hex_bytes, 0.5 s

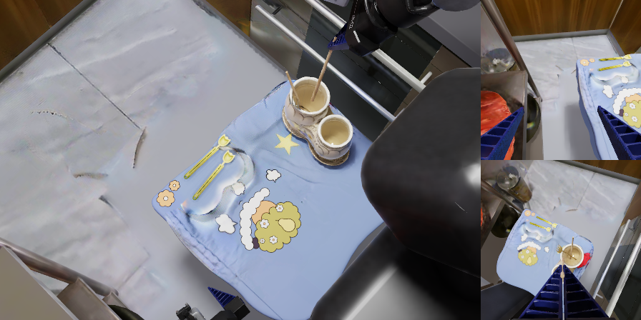R 163 957 502, -55 84 1, 26 16 95, 4. L -95 1142 54, -50 60 63, 77 -1 64, 103. Camera 1347, 0 96 29, 100 0 0

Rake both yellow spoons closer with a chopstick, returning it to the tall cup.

90644CC6483A7E35E0FFF800800800800800800000
